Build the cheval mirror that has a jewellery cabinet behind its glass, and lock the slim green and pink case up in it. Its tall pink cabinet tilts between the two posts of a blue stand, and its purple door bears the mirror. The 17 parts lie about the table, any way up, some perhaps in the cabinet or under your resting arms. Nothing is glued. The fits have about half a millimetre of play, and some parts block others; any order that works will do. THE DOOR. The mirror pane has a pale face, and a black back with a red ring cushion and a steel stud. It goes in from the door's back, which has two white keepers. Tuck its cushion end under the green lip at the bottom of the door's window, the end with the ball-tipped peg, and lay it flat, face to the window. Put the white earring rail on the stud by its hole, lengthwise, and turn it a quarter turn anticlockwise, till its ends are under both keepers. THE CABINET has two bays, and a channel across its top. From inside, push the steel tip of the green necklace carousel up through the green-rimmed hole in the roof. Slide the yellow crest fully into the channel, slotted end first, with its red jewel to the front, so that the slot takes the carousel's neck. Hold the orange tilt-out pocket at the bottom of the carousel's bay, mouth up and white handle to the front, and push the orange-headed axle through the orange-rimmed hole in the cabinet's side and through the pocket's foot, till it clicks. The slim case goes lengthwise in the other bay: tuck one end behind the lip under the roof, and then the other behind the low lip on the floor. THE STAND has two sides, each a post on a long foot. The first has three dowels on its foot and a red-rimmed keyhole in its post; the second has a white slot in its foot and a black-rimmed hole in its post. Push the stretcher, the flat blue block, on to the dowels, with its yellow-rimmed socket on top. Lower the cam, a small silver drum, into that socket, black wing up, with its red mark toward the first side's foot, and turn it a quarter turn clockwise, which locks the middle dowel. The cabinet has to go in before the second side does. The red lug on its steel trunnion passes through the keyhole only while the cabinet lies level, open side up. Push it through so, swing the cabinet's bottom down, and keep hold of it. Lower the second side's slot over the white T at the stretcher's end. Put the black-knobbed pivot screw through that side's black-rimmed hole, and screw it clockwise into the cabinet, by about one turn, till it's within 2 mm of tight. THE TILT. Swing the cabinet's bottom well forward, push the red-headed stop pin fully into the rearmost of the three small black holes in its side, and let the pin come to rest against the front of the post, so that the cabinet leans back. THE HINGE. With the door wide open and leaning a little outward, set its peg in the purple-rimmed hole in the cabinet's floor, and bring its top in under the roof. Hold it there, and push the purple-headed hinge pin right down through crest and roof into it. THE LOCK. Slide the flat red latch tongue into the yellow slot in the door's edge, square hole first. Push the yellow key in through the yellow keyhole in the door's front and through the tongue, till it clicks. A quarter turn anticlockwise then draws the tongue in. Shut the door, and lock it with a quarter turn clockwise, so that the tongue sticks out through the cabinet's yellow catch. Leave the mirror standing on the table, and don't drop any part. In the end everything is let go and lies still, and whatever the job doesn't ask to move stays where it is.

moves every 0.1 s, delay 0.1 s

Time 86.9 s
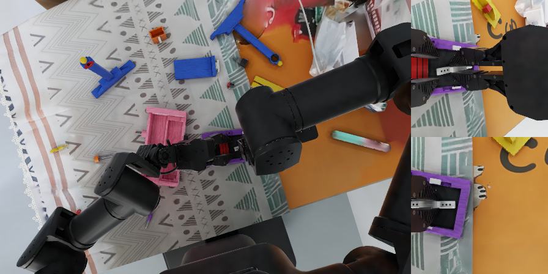C588 R531702246499600500530500405010e585605273 L518701245570570509512500401032e415662181

Re500495501
hold
hold
hold
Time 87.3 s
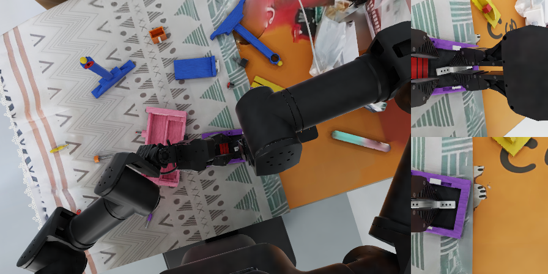C588 R531702246499600500531500405010e585605273 L518701245570570509512500401032e415662181

R500502499499495501490
R499504499498490502490
R499502499499485502490
R500502499500482501490e495479505
R500502499501481501490e490467507
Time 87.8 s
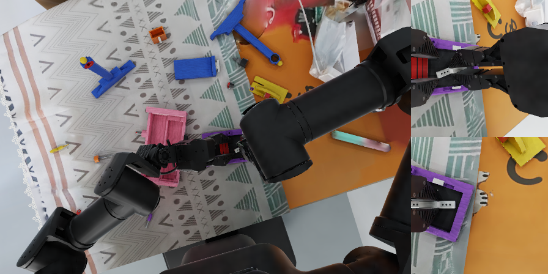C588 R531702245498600498549499413010e585602273 L518701245570570509512500401032e415662181

R500502500500480500490
R501502499500480500490
R501502499500481500490
R501502499500481500490e484468502
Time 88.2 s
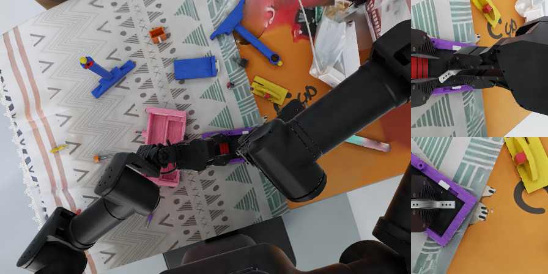C588 R531702245499600497572499430010e581590275 L518701245570570509512500401032e415662181

R501502499500480500490e481467501
R501502499500480500490
R501502499500480500490
R501502499500480500490
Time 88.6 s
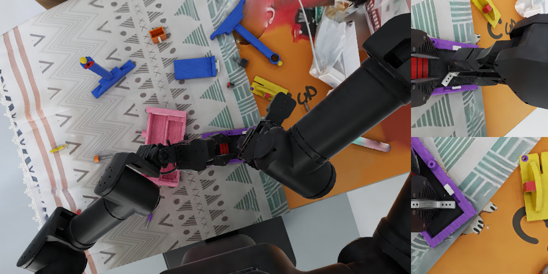C588 R531702245500600497589499454010e574578275 L518701245570570509512500401032e415662181

R501502499499480500490
R501502499499480500490
R501502500499481500490
R501502499500481500490e472477494
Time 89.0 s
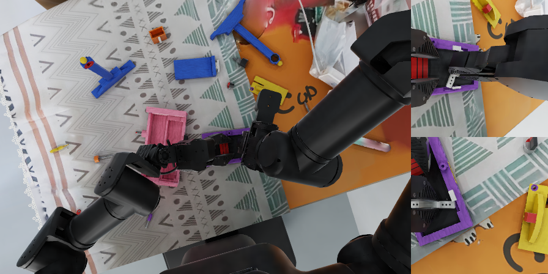C588 R531702245501600497598499481010e567569273 L518701245570570509512500401032e415662181

R501502500500481500490e468477492
R501502500499480500490
R501502500499480500490
R501502500500481500490
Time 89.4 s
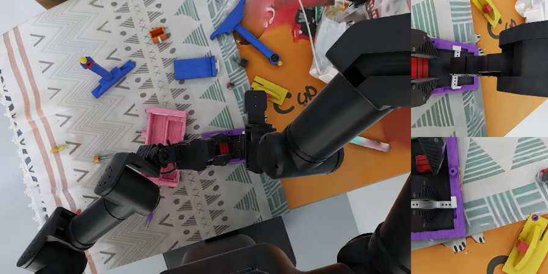C588 R531702245502600497599499510010e556561270 L518701245570570509512500401032e415662181

R501502499500481500490e469487489
R501502499499489500490e477491492
R501501500499496499487
R501501500500500500487
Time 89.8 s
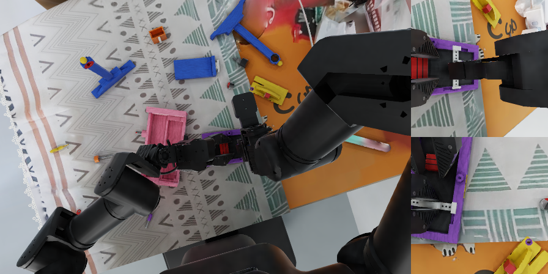C588 R531702245502600497596499526013e549557267 L518701245570570509512501401031e415662181

R501501499500500500487
R501502499
hold
hold
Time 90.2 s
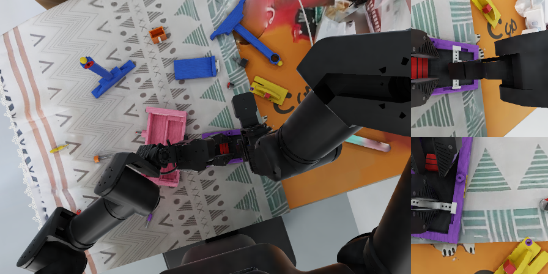C588 R531702245502600497596499526013e549557267 L518701245570570509512501401031e415662181

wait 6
R500500500
R500499500
R500499500500500500514
R500500499500500500506
hold
hold
